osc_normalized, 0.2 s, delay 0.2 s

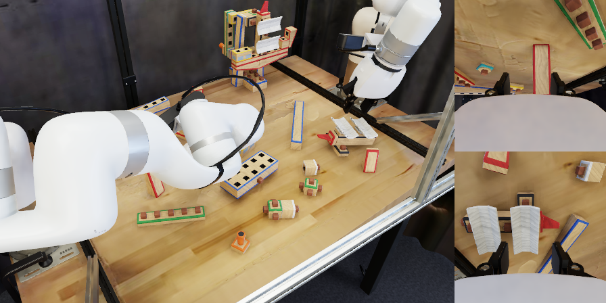R -187 -275 150, 28 7 -96, 37 91 18, 50. L -59 219 90, 63 25 -73, -36 93 1, 57. Camera -679 499 700, 63 -45 -64, -58 -82 0

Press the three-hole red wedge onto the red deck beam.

[0.000, 0.000, 0.000, 0.000, 0.000, 0.000, -0.12, 0.061, 0.022, -0.057, 0.002, 0.001, 0.007, -0.29]
